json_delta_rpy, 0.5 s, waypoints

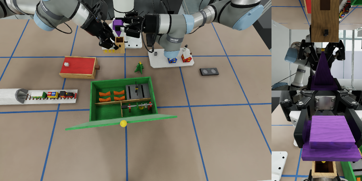R 330 -44 246, 0 65 -76, 100 -1 -1, 45. L 330 -27 356, 0 -100 -1, 100 0 -1, 46. Camera 804 7 707, -41 7 -91, 6 100 5

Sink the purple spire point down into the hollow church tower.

{"right": {"position": {"x": 0.0, "y": 0.0, "z": 0.2}, "grip": 0.05}, "left": {"position": {"x": 0.3, "y": 2.0, "z": -21.1}, "rotation": {"roll": 0.0, "pitch": -0.3, "yaw": 0.0}, "grip": 0.08}}
